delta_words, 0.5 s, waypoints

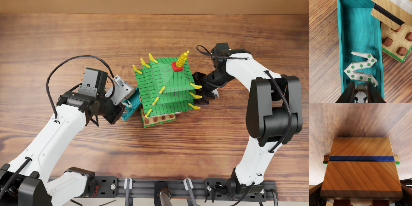R 113 775 328, -67 73 -16, 24 0 -97, 63. L -124 736 268, 35 90 27, 72 -7 -69, 13. Camera 837, -1 93 36, 100 1 0

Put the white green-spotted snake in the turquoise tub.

R right 3 down 9 near 4 tipnear 1 tipright 1 close 40 L right 2 down 16 away 2 tipnear 1 ccw 1 tipleft 1 close 13
